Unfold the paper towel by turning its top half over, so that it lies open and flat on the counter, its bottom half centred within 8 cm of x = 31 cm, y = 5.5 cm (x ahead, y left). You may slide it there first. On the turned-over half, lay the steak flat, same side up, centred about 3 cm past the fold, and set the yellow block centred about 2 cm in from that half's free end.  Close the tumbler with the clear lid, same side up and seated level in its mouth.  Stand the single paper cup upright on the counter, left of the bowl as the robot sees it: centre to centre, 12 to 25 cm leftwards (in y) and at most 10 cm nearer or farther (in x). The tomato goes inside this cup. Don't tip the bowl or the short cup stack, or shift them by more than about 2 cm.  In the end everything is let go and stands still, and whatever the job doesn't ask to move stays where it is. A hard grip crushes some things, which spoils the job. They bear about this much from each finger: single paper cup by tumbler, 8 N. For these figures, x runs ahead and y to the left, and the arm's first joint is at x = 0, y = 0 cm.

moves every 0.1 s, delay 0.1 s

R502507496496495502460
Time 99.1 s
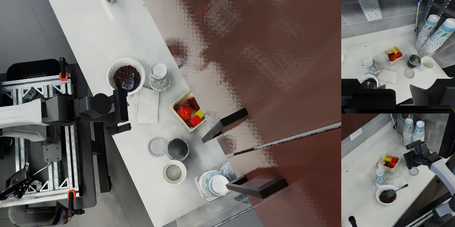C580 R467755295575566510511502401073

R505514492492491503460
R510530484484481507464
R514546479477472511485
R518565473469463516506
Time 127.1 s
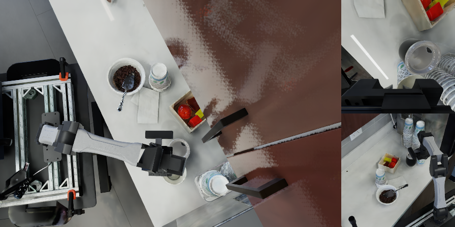C580 R493792250513599502599487496030

R499501500500500501477
R499501500500500501477
R499501500500500500489
hold
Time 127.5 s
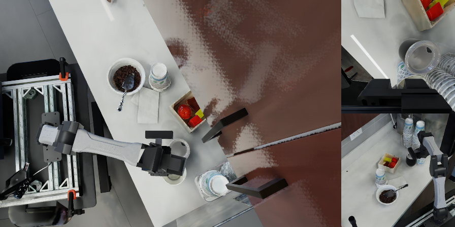C580 R493792250513599502599487496005

hold
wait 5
R500490500
R500480500499500498500
R497457501498500494500
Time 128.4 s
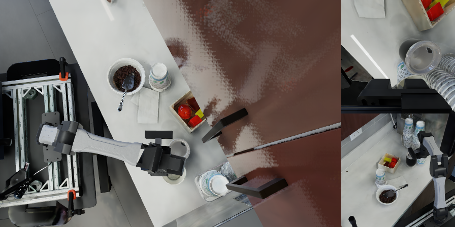C580 R493791250513599502599487496006

R494437502497500491500
R486417505495500486500
R479406507494500483500
R472415513495499484500
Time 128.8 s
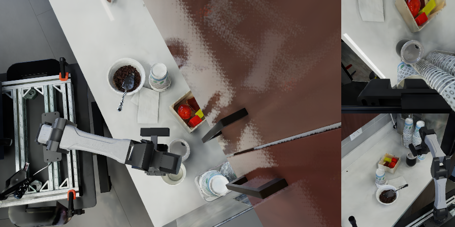C580 R491771250527596499596473497006

R471428516495498487500
R469453526497495492500
R467473534498492497500
R461492549499486501500
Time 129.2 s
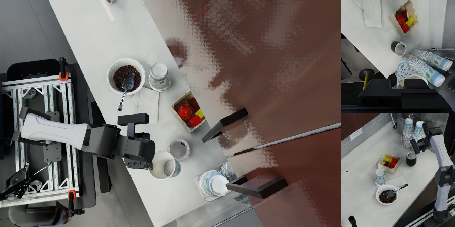C580 R482749258543590497590457503006

R458499559499482502500
R456501566499479502500
R458498568500478500500
R460500569500478500500
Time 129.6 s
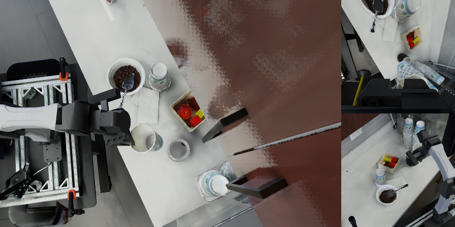C580 R466748279542591506588458523006

R460504569499479502500
R462510570499480504500
R464514569498482505500
R467519567496484507500
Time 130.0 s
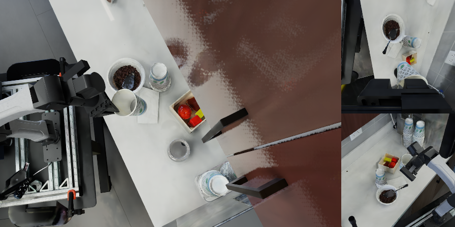C580 R453748305539590519576457549006

R470520566495485507500
R476523567494486508500
R482529568493487509500
R488535571491487510500
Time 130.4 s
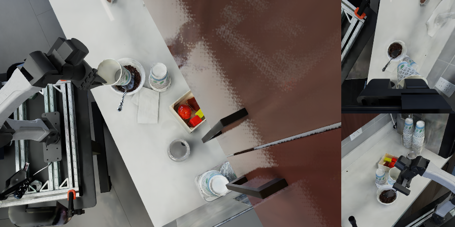C580 R441756332525594523562466571006

R493532574493486508500
R496526577495485506500
R497524580496485505500
R497526579497484506500
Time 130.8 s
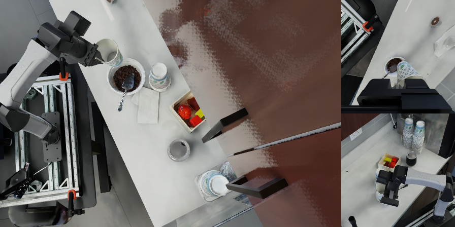C580 R439764351515597518551476583006

R496530576497484507500
R496535557496487507500
R496539541496490506500
R497543523496494505500
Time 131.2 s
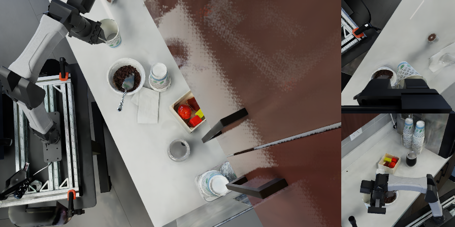C580 R437775370507599515540483590006

R499545516497496505500
R499545512497498504500
R500542511497498504500
R501535512499499503500
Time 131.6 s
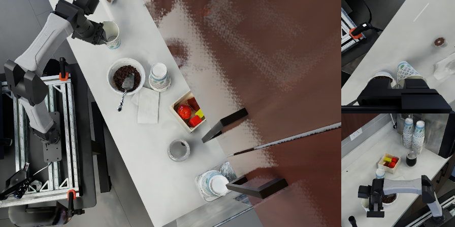C580 R437783371505599513539487591006

R501531511
R501525510
R500519509
R500515508
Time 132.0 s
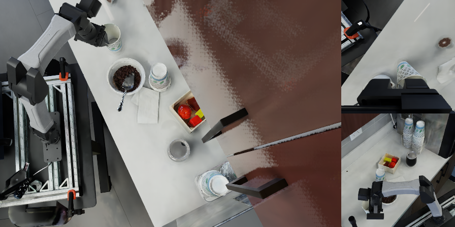C580 R437787372504599514539486591006

R500515507
R499515506498499502500
R499515505498499502500
R499513504498499502500
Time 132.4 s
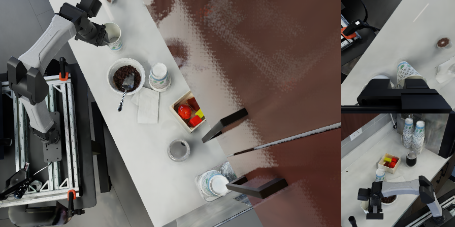C580 R437790373504599513539486591006

R499509503
R498503502
hold
hold
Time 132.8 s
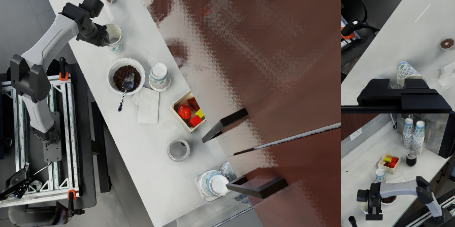C580 R437791374503599513538487592006

hold
hold
hold
R501499500500500500524
R501499500500500500524
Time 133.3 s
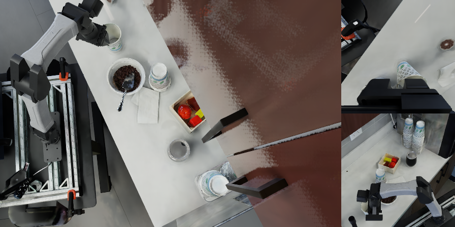C580 R437791374503599513538487592014

R501499500500500500516
hold
R500489500
R500479500
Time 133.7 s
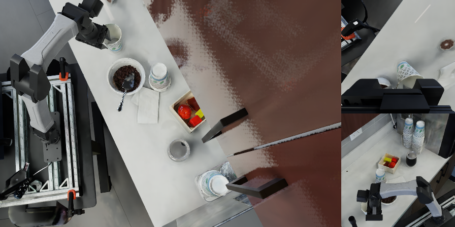C580 R437791374503599513538487592031

R502467497500505500500
R502460492500509500500
R508467477501526502500
R513477463502543504500
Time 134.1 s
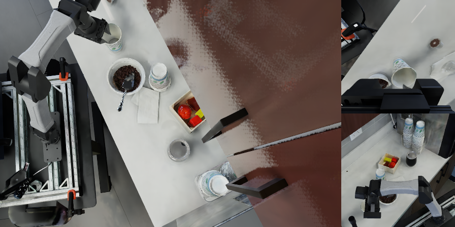C580 R438780376505598518542481589031

R520485451503560506500
R527482444506572505500
R530478443509579503500
R529476445510582501500
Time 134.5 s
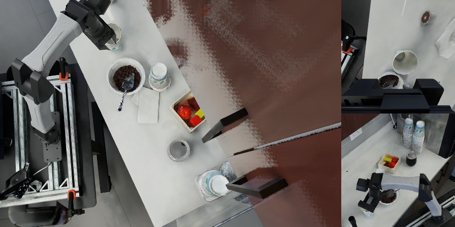C580 R446780364508598517585484550031

R527477446510583500500
R526480447511583499500
R525487447510584499500
R525492447510584499500
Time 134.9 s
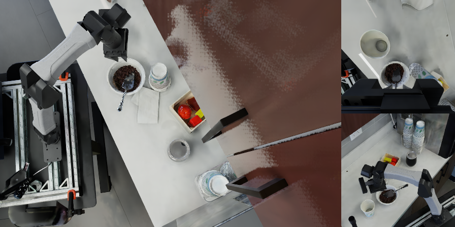C580 R457778349518598513595486473031

R525499450510584498500
R526506452510583498500
R526515454509583497500
R526522455509583497500
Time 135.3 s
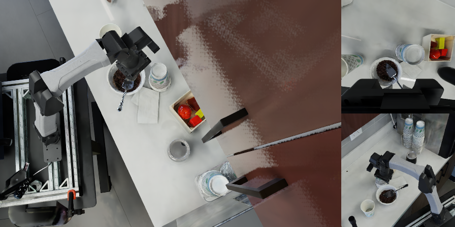C580 R467782331523597501538492408031

R528528457509583497500
R530532458509582497500
R528537467507569496500
R524543476505555497500
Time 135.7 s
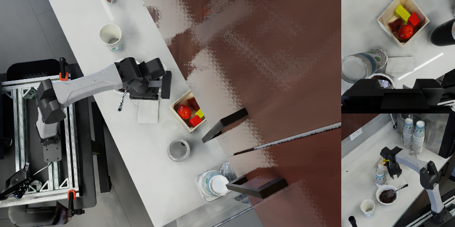C580 R473790318520598493472498404031

R516548488502536497500
R512549496501522496500
R512539498500513495500
R513530497500509495500
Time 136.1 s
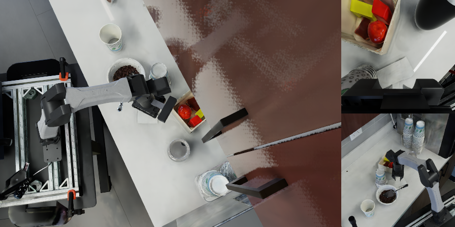C580 R473805315515598489449498414031

R514521497499506494500
R511518497499505495500
R508518496498505497500
R506519495498505498500
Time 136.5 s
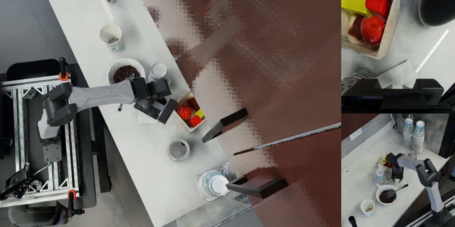C580 R476810315518598490447501415031

R504514494498505498500
R503509493498505498500
R503505493498505498500
R504503494498504498500
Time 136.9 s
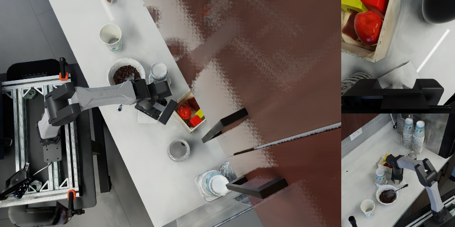C580 R476813316519598490447502415031

R502503494498504499500
R501503493498504499500
R501503494498504500500
R500501496498503500500
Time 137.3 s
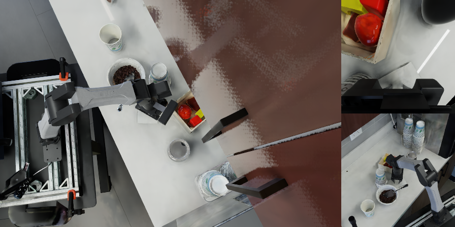C580 R476814315519598489446501416031

R501500497
R501500498
hold
hold
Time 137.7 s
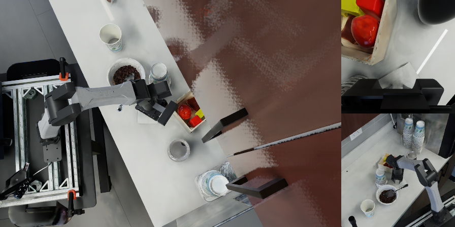C580 R477814314520597487444501417031

hold
hold
hold
hold
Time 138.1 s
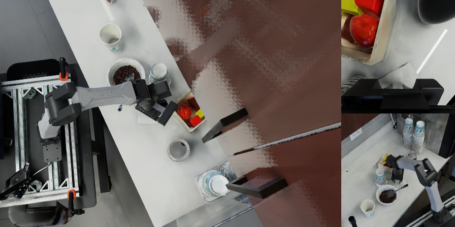C580 R477815314519597487444500417031

hold
hold
hold
hold
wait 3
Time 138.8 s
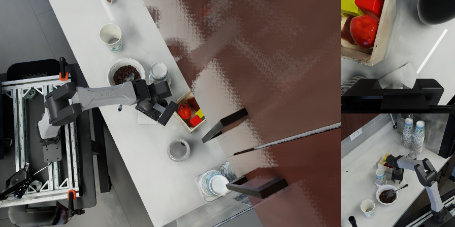C580 R477814314519597487444500417031

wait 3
R500501500
hold
R500503500
R500505500
R500506500
R499508495500502500500
R497508489500505499500
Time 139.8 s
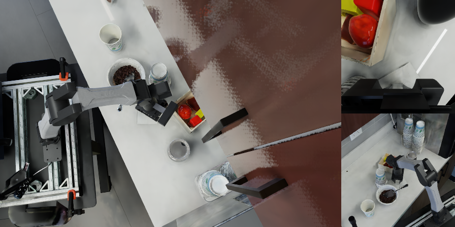C580 R477815314519597487443500418031

R495509483500508499500
R492509479500510499500
R489507474500512500500
R486506471499514500500
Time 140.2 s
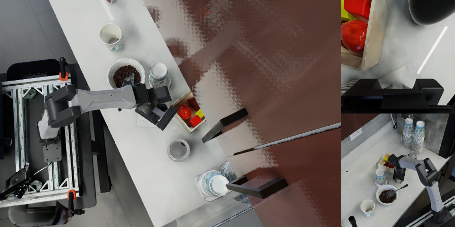C580 R476815310519597488438502422031

R482505470498516501500
R478504470498516501500
R475504472498517501500
R473503473498518501500
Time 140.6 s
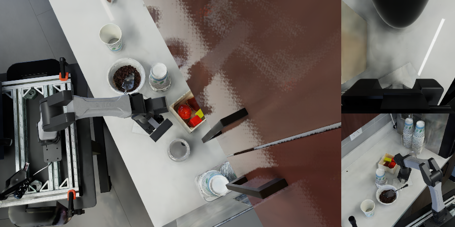C580 R472815302516598485426502432031

R472503476498518501500
R471502479498518500500
R470502481497518500500
R469501484497518500500
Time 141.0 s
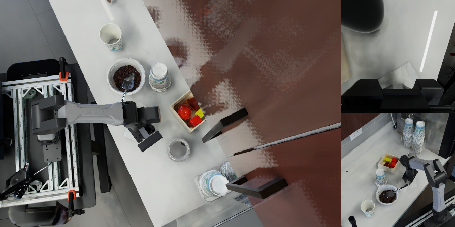C580 R464815295512598482415501448031

R469502487498517500500
R470502489498516500500
R476501491498512500500
R479501493498510499500
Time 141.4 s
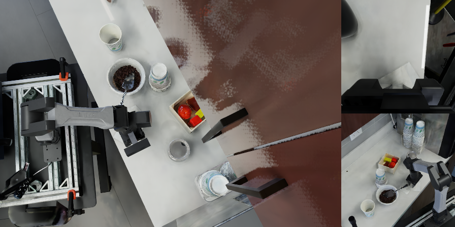C580 R458815292509598480409501459031

R480501495498509500500
R479500495498508500500
R482500496498507500500
R481500496499507500500
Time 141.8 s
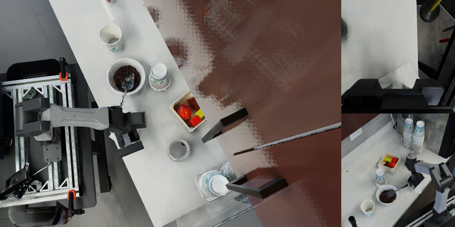C580 R454815292508597479406501466031

R481500496499506500500
R480500497499506500500
R482500497499506500500
R485501497499504501500
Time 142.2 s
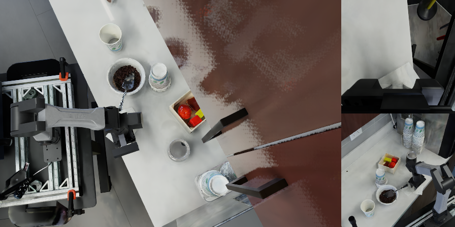C580 R451815291508597479404501470031

R488500497499503501500
R489501497
R489501497
R500500500500500500500
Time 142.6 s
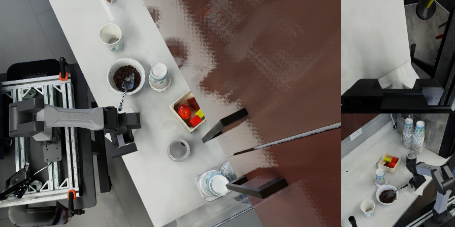C580 R451815291507597479404501472031

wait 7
R500491500500500500519
R500481500501499500519
R499473499502498497513
R499467498504497494500
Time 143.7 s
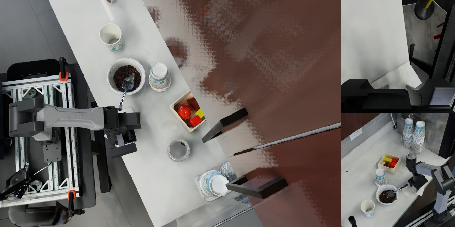C580 R450813291505598478404499472052

R494469495509494487500
R489475493513490483500
R480486490518486477500
R478494491522482473500
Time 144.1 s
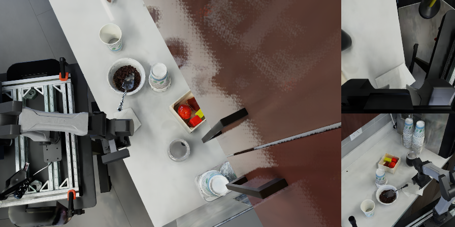C580 R445805285518597487405514472050

R484495494523480469500
R491491496522477466500
R497489500519476465500
R497489500517476465500
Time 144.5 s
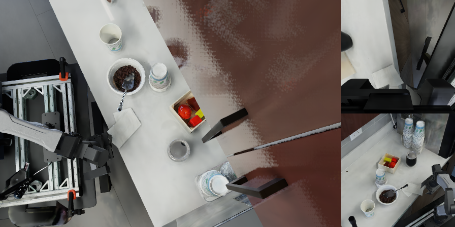C580 R436807279540591511413542474050

R497495503515477466500
R497499503513479467500
R501508506510482471500
R504514507506485475500
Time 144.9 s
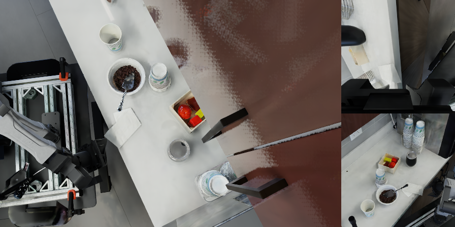C580 R433809278558575531428565475050

R508516506502488478500
R511517503499492480500
R516512501497494483500
R518508502496496486500
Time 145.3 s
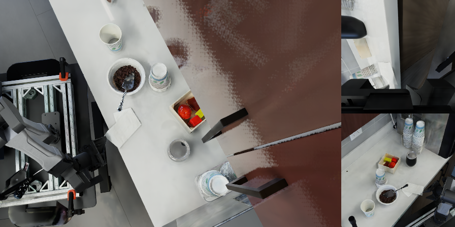C580 R433815281564566540438575476050

R521502502496496488500
R521499505497497490500
R520497508499498493500
R518496509500499494500
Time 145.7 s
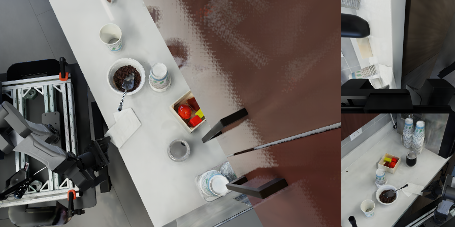C580 R438816282567563539444578471050

R513497507500500496500
R508499504500501497500
R505500502
R503500502
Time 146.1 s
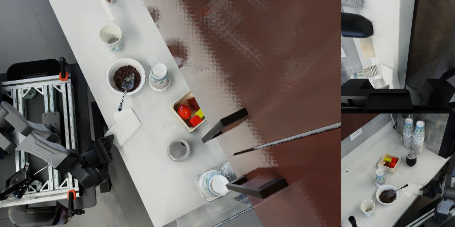C580 R441816282569561539445579473050

R502501503
R502501503
R501501502
hold
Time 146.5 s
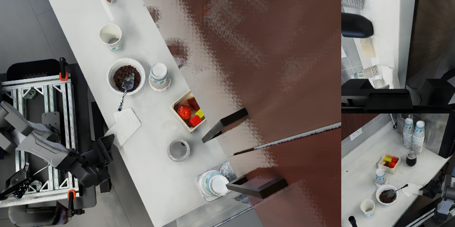C580 R441816283569561539446579472050

hold
hold
hold
hold
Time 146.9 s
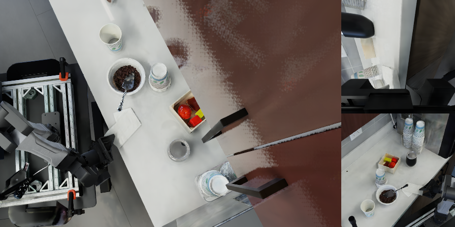C580 R441816283570560539447580472050

R500500501500499500460
R500500501500499500460
R500500501500499500463
R500500500500500500485
